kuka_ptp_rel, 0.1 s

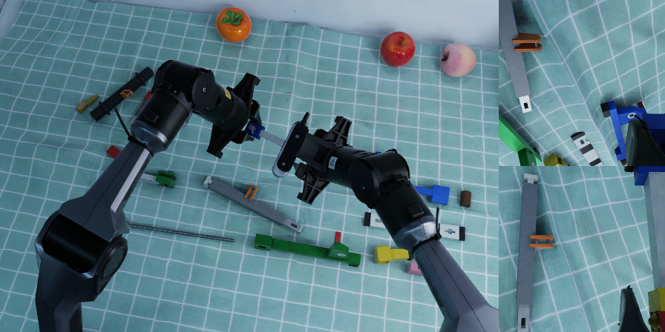R joints 30 101 -87 12 43 -55, 395 -29 216, 47 41 -79, 88 -31 36, 33. L joints -19 116 -114 -18 72 -87, 436 70 207, 22 -38 -90, 88 -32 35, 24. Camera -5 3 1022, 41 6 -91, 15 -99 0

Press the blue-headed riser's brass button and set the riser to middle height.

R: PTP_REL {A1 0.03, A2 -0.02, A3 0.07, A4 0.01, A5 -0.06, A6 0.00}
R: GRIP(33.8)
L: GRIP(0.0)
